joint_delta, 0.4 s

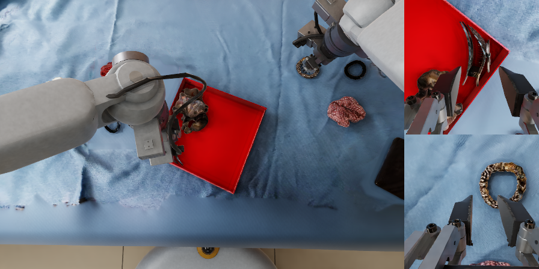R joints 31 78 -139 46 117 -29 -33, 628 -263 56, 8 7 -99, 62 -78 0, 28. L joints -19 -58 76 -92 9 -20 70, 418 101 106, -10 -2 -99, -20 98 0, 44. Camera 293 -7 856, 19 2 -98, 1 -100 -2

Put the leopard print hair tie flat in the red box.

R428516503415499502484496 L500500500500500500500501
